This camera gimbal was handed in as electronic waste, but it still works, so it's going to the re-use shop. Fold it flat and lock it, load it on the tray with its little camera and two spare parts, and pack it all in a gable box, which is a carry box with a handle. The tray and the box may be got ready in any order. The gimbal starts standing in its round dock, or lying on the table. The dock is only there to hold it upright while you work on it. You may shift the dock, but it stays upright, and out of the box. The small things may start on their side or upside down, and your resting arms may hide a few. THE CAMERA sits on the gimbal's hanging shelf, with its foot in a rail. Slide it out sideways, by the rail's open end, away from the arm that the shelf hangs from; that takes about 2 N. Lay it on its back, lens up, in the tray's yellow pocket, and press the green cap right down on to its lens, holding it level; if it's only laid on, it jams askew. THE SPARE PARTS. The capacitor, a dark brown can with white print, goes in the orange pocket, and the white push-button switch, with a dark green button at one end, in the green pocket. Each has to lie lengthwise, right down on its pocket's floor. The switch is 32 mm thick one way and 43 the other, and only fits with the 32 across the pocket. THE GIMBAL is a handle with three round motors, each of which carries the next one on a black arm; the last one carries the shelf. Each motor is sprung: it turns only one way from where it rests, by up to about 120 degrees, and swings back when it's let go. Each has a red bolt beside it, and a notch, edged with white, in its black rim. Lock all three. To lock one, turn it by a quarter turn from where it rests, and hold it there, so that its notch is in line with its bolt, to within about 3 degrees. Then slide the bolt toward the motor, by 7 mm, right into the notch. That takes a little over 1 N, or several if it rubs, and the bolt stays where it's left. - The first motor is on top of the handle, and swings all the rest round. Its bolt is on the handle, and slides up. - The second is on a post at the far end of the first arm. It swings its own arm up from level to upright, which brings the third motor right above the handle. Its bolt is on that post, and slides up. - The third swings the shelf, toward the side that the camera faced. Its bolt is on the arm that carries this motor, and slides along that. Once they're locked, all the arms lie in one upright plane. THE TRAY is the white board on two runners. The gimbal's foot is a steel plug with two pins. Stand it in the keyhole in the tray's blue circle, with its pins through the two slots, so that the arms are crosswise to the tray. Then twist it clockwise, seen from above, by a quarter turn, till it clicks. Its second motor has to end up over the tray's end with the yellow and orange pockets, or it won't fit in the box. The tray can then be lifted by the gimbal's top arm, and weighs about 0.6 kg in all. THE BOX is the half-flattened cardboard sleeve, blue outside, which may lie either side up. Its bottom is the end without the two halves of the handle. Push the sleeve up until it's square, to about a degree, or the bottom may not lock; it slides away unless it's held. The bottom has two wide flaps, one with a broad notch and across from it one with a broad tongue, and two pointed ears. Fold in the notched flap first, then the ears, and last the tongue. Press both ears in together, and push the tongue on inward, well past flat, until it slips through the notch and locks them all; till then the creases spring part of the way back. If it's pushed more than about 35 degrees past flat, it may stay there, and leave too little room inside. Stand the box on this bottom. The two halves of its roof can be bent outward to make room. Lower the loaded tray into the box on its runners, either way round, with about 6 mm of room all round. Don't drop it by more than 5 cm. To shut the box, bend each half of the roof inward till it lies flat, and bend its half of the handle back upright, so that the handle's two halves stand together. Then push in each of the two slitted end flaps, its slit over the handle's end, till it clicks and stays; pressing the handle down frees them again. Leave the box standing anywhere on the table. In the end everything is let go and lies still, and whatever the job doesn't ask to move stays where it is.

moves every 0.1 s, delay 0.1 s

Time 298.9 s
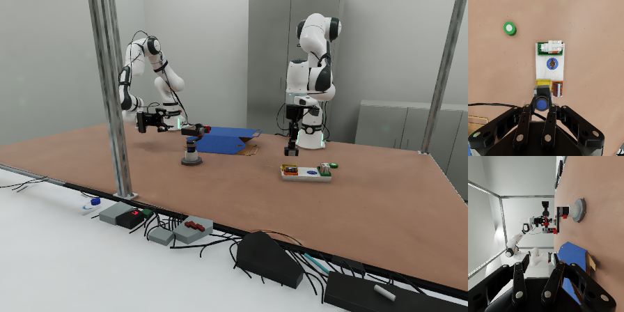C519 R415577633594499465501600499060e356475718 L568588545499600499492499400033e609457638

L501525505
L500521505
L499518505
L498517506
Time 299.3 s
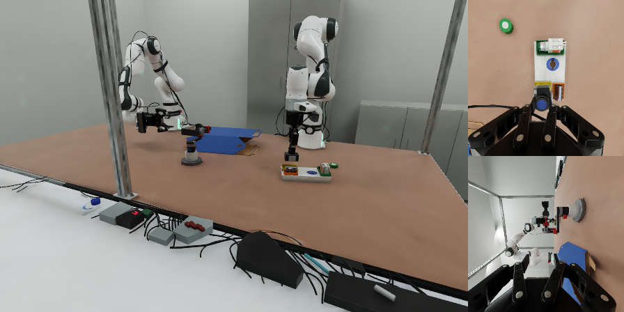C519 R415577633594499465501600499060e355476718 L568593545500600499492499400033e605459636

L498516507
L499516507
L499515507
L500513507
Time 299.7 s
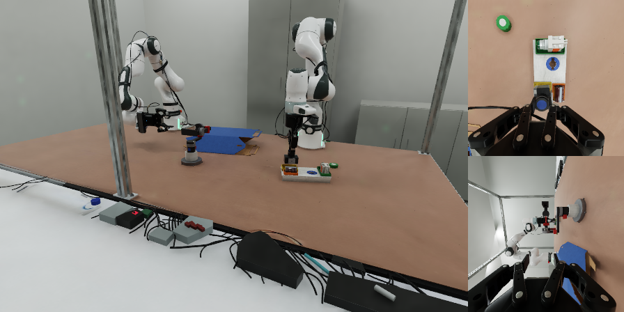C519 R415577633594499465501600499060e355476718 L568596544500600499492499400033e602459635

L500510507
L500508507
L499506507
L499506507
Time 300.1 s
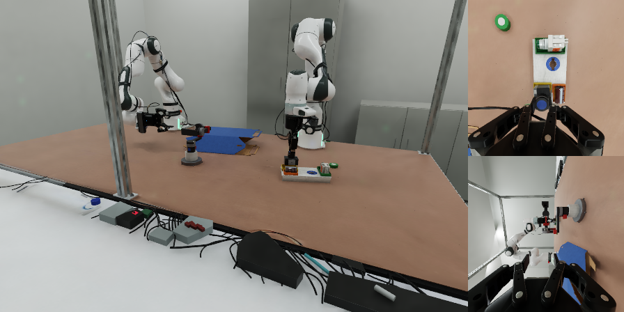C519 R415577633594499465501600499060e355476718 L568598544500600499492499400033e601460634

L499506507
L499506507
L499506507
L499506507
L500505506
L500504504
L500502502
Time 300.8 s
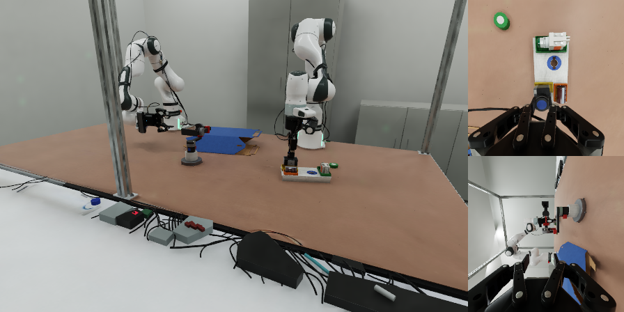C519 R415577633594499465501600499060e355476718 L568599546499600500491500400033e601460634

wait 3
L499501501
L499502502500501500490
L499502502
L499503502500502500490
L499506501
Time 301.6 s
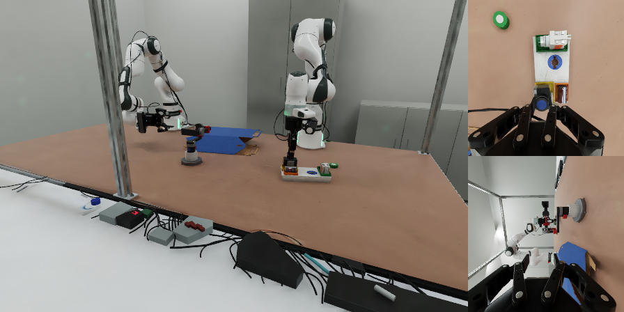C519 R415577633594499465501600499060e355476718 L567599546499600500489500401033e601460634

L500508500
L500509500
L501510499
L500511499
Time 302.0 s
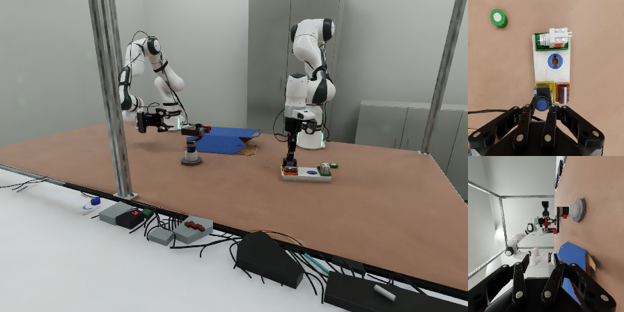C519 R415577633594499465501600499060e355476718 L567601547498600500488500401033e600460633

L500511500
L501508500
L501505500
L500502500
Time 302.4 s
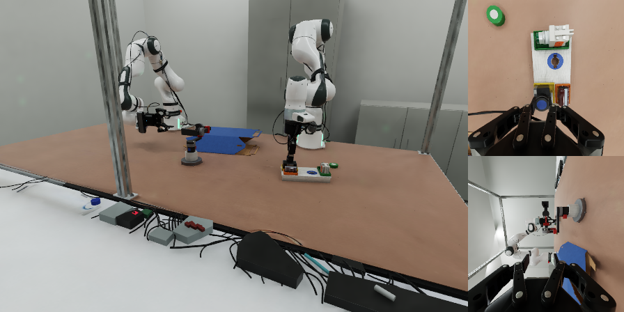C519 R415577633594499465501600499060e355476718 L567604547498600500488500401033e598461632

hold
hold
L500501500500500500522
L500501500500500500522
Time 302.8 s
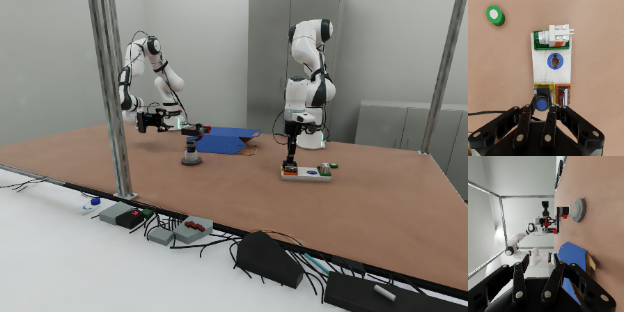C519 R415577633594499465501600499060e355476718 L567604547498600500488500401033e598461632

L500501500500500500522
L500501500500500500517
hold
hold
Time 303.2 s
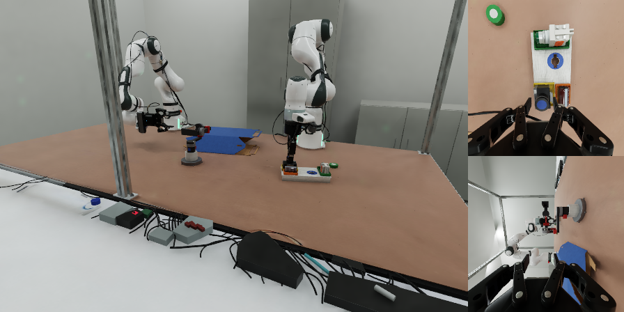C519 R415577633594499465501600499060e355476718 L567604547498600500488500401055e598461632

hold
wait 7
L504477501500502500515
L507455502500503500515
L521452508501507500514
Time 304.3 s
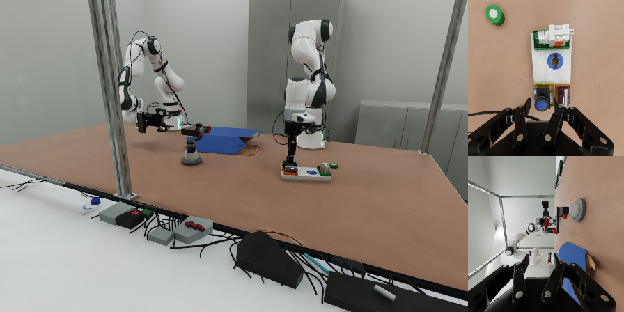C519 R415577633594499465501600499060e355476718 L567604546499600500487499401061e599461633

L532454517502508501500
L541463525503509502500
L533476526503507502500
L535484529503508501500
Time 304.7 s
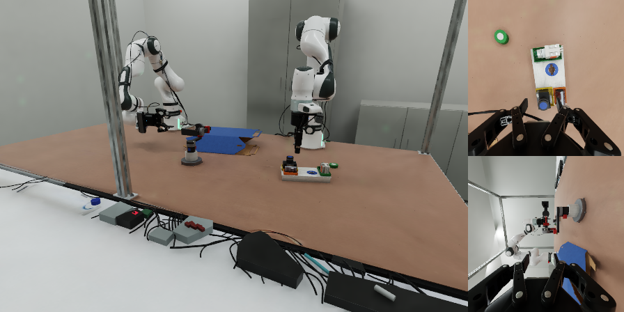C519 R415577633594499465501600499060e355476718 L575593546499600500480499402070e609458637

L538488529502510501500
L544488529502512500500
L535489525502509501500
L536487526501509501500
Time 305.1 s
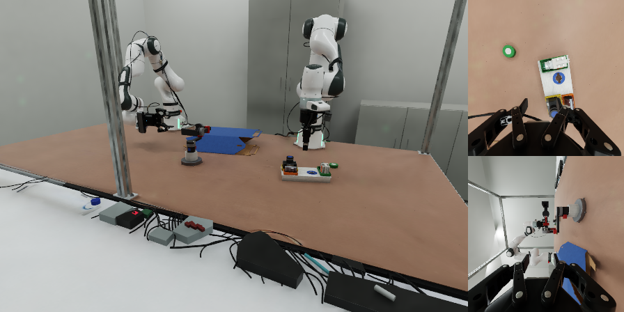C519 R415577633594499465501600499060e355476718 L584592551499600501473501404070e618456641

L538486527501510501500
L543486529501512501500
L533487525501509502500
L534487525500509502500
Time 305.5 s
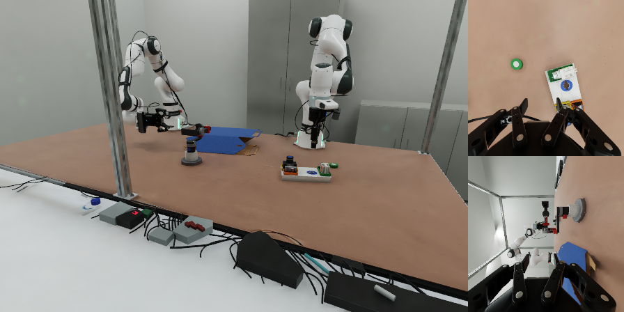C519 R415577633594499465501600499060e355476718 L595591555500600502464501407070e628455646

L536488526500510501500
L542488528500512500500
L533489524500509501500
L534491524499509501500e533509539
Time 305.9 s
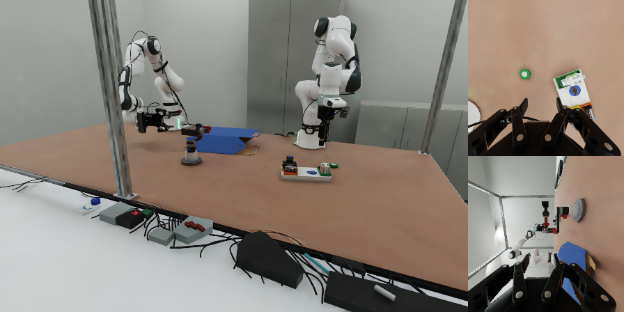C519 R415577633594499465501600499060e355476718 L607589561499600502455501411070e637456654

L536495524499510501500e531510540
L542498526499512500500
L531497522499509499500
L523509519499509500500
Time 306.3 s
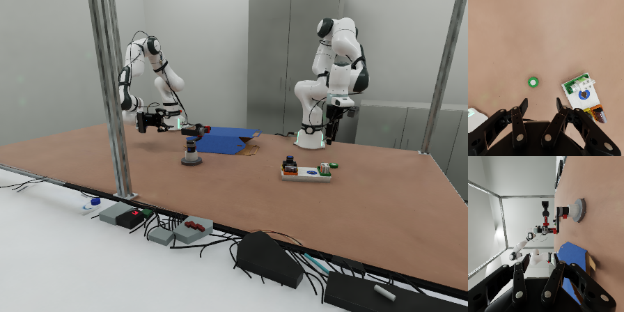C519 R415577633594499465501600499060e355476718 L618590565499600501447501415070e642457661

L516518516499510499500
L514525514499510499500
L512526511498509498500
L510521507499507498500
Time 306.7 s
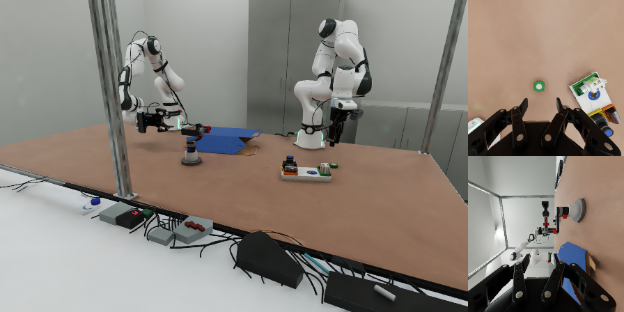C519 R415577633594499465501600499060e355476718 L623594569498600501440499420070e645458663

L509520504499505497500
L508518502500503497500
L507518501500503496500
L505516501500502496500
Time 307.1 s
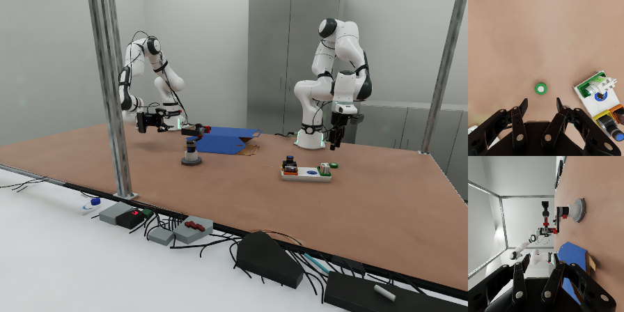C519 R415577633594499465501600499060e355476718 L625599571497600500438498422070e644458661

L503515501500502497500
L503514501500502497500
L503514502501502498500
L502513502501502498500
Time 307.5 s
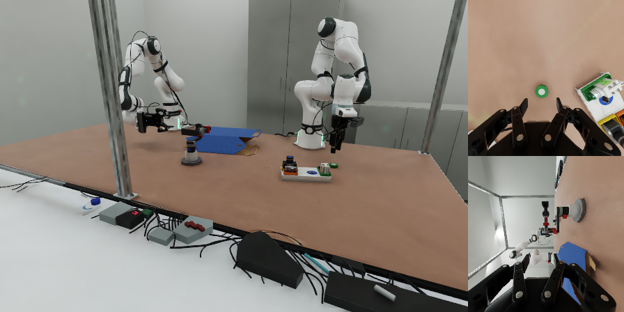C519 R415577633594499465501600499060e355476718 L627603571498600499437498422070e641457657

L501510502
L499507501
L498505501
L498503501
